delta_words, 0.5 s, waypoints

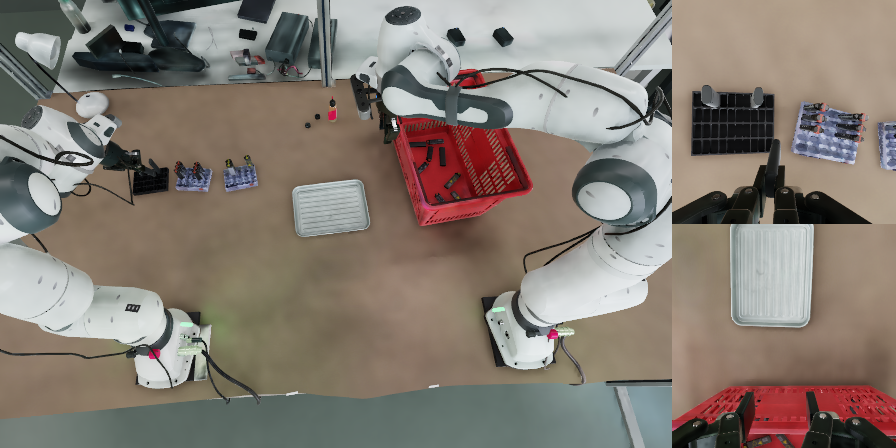R 128 839 650, 0 100 -2, -19 2 98, 48. L -649 1009 650, 20 95 22, 96 -24 17, 10. Camera 1166, -1 91 41, 100 1 0

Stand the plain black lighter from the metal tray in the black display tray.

R right 161 up 3 away 35 tipaway 1 open 1 L left 23 down 60 away 32 tipnear 1 tipleft 2 close 10
